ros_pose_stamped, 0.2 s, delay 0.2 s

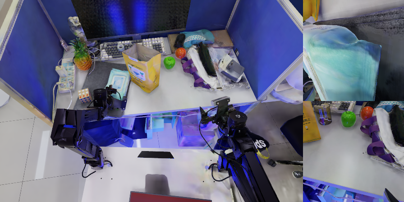R 246 -229 179, 87 34 -36, 36 -93 -1, 84. L 373 269 57, 78 -13 -61, -57 23 -79, 52. Camera -167 28 949, 49 2 -87, 3 -100 -1
right_pose: {position: {x: 0.2459, y: -0.2286, z: 0.1793}, orientation: {x: -0.811, y: -0.147, z: -0.556, w: 0.106}}
right_gripper: {position: 0.0844}
left_pose: {position: {x: 0.3727, y: 0.2693, z: 0.0566}, orientation: {x: -0.534, y: 0.720, z: -0.319, w: 0.308}}
left_gripper: {position: 0.0525}

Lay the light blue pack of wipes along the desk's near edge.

right_pose: {position: {x: 0.2475, y: -0.2295, z: 0.1813}, orientation: {x: -0.809, y: -0.148, z: -0.560, w: 0.100}}
right_gripper: {position: 0.0847}
left_pose: {position: {x: 0.3741, y: 0.2702, z: 0.0567}, orientation: {x: -0.537, y: 0.716, z: -0.320, w: 0.310}}
left_gripper: {position: 0.0000}
